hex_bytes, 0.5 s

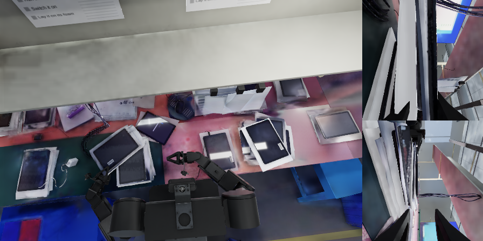R -91 1145 205, -100 -1 -5, 1 -100 0, 31. L -460 1178 153, 41 -1 91, -2 -100 0, 24. Camera 1262, -1 93 37, 100 1 0

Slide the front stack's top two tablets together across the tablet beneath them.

800800800800800800AFA5BD810643800800800FFF
